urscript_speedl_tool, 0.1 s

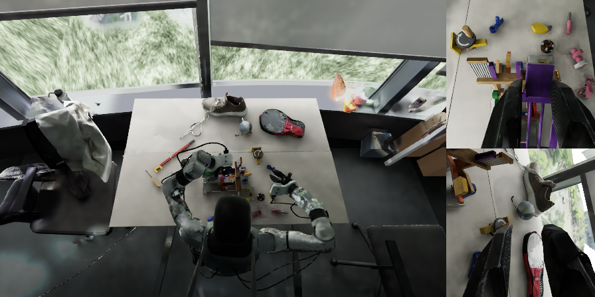R 242 945 366, -58 33 75, 17 -85 51, 25. L 50 913 364, 72 69 0, 0 0 -100, 21. Camera 1154, 2 89 46, 100 -2 0

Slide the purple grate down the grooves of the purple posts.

speedl(in_tool([0.064, 0.010, 0.025, 0.16, 0.24, -0.38]), a=5) # right
rq_move(176) # right
speedl(in_tool([-0.009, -0.003, 0.006, -0.01, -0.08, -0.01]), a=5) # left
rq_move(255) # left
